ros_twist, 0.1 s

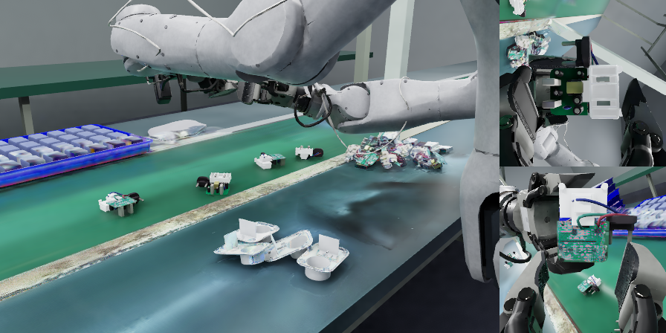R 538 21 228, 64 72 27, 73 -46 -50, 63. L 568 49 249, 19 -94 -30, 46 -19 87, 75. Camera -154 734 355, 65 -69 -31, -73 -69 0

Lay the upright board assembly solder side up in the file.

right_twist: {linear: {x: 0.011, y: 0.019, z: -0.002}, angular: {x: -0.02, y: -0.02, z: 0.01}}
right_gripper: {position: 0.062}
left_twist: {linear: {x: 0.000, y: 0.000, z: 0.000}, angular: {x: 0.00, y: 0.00, z: 0.00}}
left_gripper: {position: 0.057}
